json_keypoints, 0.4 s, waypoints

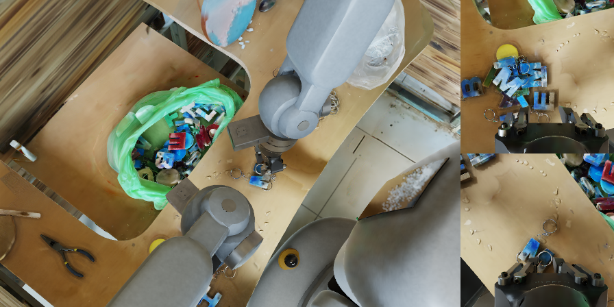R 311 -41 22, 4 7 -100, 85 -53 0, 24. L 263 162 70, 2 3 -100, -11 -99 -3, 47. Camera 173 226 949, 21 -25 -94, -76 -65 0
{"right": {"points": [305.7, -49.4, 141.8, 292.6, -29.7, 22.2, 329.6, -53.2, 22.3]}, "left": {"points": [260.7, 158.1, 190.1, 258.9, 128.9, 69.0, 266.4, 195.1, 71.3]}}

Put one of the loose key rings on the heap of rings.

{"right": {"points": [308.4, -66.1, 178.8, 305.3, -52.9, 59.2, 322.2, -63.6, 59.2]}, "left": {"points": [264.1, 162.2, 198.2, 261.4, 125.0, 79.5, 284.8, 186.6, 78.0]}}
